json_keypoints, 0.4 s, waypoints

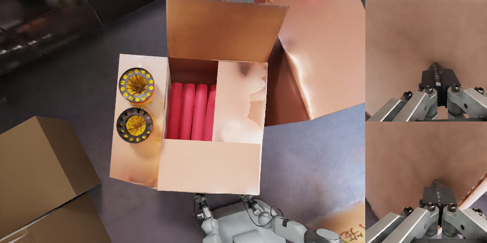R 339 -16 360, 87 32 -38, 45 -84 31, 0. L 421 252 384, 93 5 -37, 21 -90 39, 0. Camera 723 268 1794, 8 -2 -100, -24 -97 0
{"right": {"points": [235.2, -54.9, 405.3, 334.9, -7.7, 356.9, 343.9, -24.5, 363.2]}, "left": {"points": [309.7, 245.8, 428.5, 422.8, 242.9, 387.5, 418.7, 260.8, 379.7]}}

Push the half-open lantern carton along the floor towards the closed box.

{"right": {"points": [260.9, -86.6, 409.9, 363.6, -44.5, 363.3, 371.7, -61.4, 370.1]}, "left": {"points": [322.0, 212.8, 437.9, 436.1, 204.9, 400.4, 432.9, 222.8, 392.2]}}
